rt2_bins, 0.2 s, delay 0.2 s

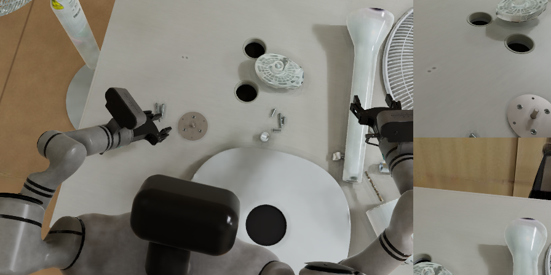R 421 -330 220, 79 20 -58, 25 -97 1, 64. L 322 125 60, 48 -44 -76, -67 -75 0, 37. Camera -5 -60 1253, 26 5 -97, 21 -98 0

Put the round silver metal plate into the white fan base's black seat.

0 128 128 128 128 128 128 0 125 123 126 128 130 124 111
